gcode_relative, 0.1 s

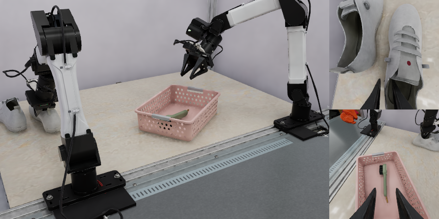R 248 -75 175, -21 78 -60, 94 32 9, 39. L 447 410 60, 47 18 -87, 19 -98 -10, 22. Camera -721 591 555, 79 -46 -40, -51 -86 0

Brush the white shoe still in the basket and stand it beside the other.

T1 G91 G1 X0.0 Y0.0 Z0.0 A0.0 B0.0 C0.0 S39.9
T2 G91 G1 X-0.4 Y0.0 Z-1.3 A0.2 B0.2 C0.0 S22.2
